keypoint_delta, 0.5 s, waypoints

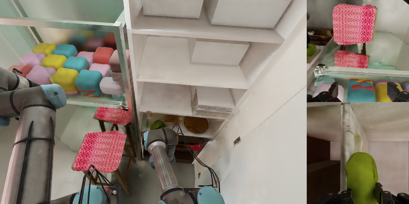R 61 1223 648, 10 18 98, 1 -98 18, 43. L -463 515 434, 1 90 44, -100 0 2, 87. Camera 917, 2 77 64, 100 -2 0

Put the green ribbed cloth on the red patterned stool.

R501497495500456509499540493 L500500500496500500505500500
